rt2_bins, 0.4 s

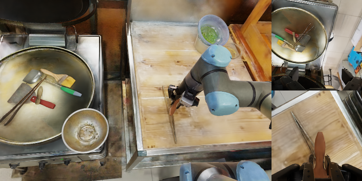R 332 -320 162, -1 10 -100, 63 78 7, 25. L 376 476 493, 50 1 -87, -1 100 0, 87. Camera 79 1 830, 45 -21 -87, -23 -97 12

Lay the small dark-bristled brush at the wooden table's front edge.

0 94 42 128 122 127 162 254 128 128 128 128 128 128 0
